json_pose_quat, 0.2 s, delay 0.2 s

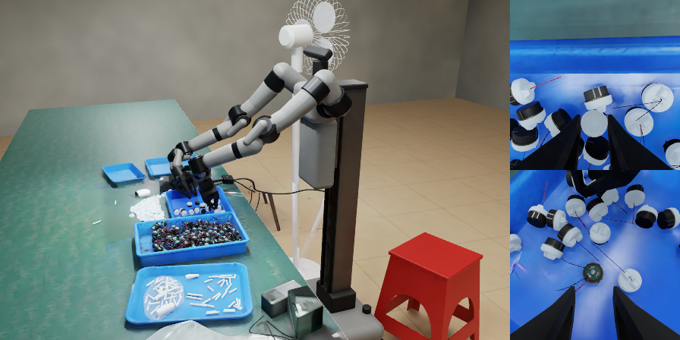R 471 -163 37, -33 60 -73, 88 47 -1, 31. L 408 -53 24, -32 -7 -95, 8 99 -10, 22. Camera 890 1690 836, -33 -88 -34, -94 35 0
{"right": {"position": [0.471, -0.163, 0.037], "rotation": [0.319, -0.479, -0.796, -0.188], "gripper": 0.031}, "left": {"position": [0.408, -0.053, 0.024], "rotation": [0.159, -0.047, -0.985, 0.044], "gripper": 0.022}}

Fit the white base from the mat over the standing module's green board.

{"left": {"position": [0.413, -0.051, 0.050], "rotation": [0.156, -0.047, -0.986, 0.040], "gripper": 0.018}}
